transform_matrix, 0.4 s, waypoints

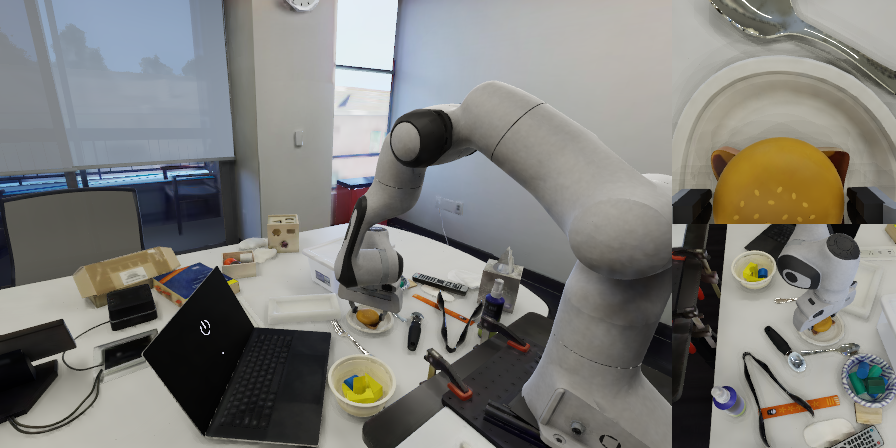R 551 -73 30, 0 1 -100, -88 -47 0, 75. Camera -84 572 651, 74 -58 -34, -61 -79 3
matrix: 0.471 -0.882 0.002 0.551 -0.882 -0.471 0.005 -0.073 -0.004 -0.005 -1.000 0.030; gripper: 0.075

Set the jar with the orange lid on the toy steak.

matrix: 0.478 -0.878 -0.006 0.540 -0.878 -0.478 0.000 -0.071 -0.002 0.005 -1.000 0.087; gripper: 0.078
